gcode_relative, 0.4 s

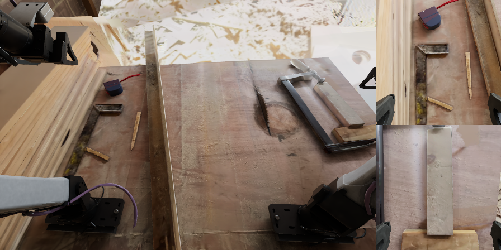R 378 -577 170, 44 7 -89, 16 -99 0, 89. L 282 347 318, 52 1 -85, 0 -100 -1, 89. Camera -83 3 562, 59 4 -81, 4 -100 -2

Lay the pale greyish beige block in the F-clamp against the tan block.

T1 G91 G1 X0.3 Y0.1 Z-0.9 A0.1 B-0.2 C-0.1 S89.6
T2 G91 G1 X0.0 Y0.0 Z0.0 A0.0 B0.0 C0.0 S89.3
